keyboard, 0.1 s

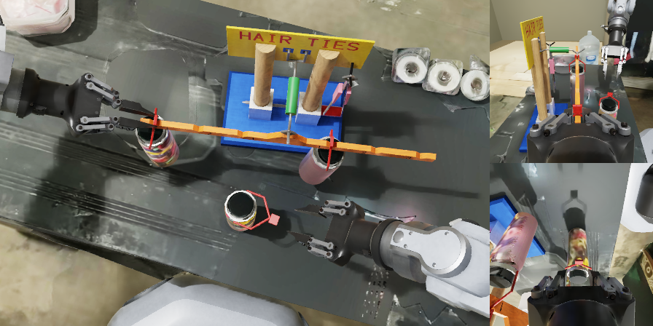R 81 938 117, -62 74 26, -38 0 -93, 36. L -142 869 263, 91 41 -10, -10 -1 -99, 15. Camera 1134, 0 98 22, 100 0 0

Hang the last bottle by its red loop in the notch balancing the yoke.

R> a1 f2 s1 x1 L> x15
